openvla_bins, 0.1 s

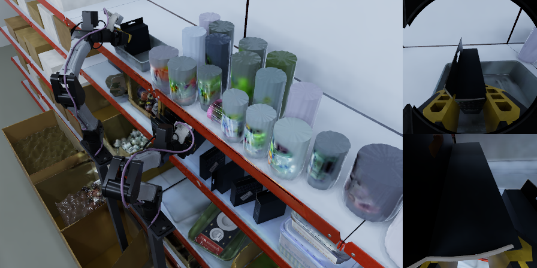R -50 36 1439, 58 -16 80, 76 46 -46, 31. L -332 -442 1539, 74 -20 64, 63 52 -58, 31. Camera 1118, 0 -75 -67

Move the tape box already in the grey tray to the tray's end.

118 132 120 119 114 114 0 125 117 126 133 130 129 0
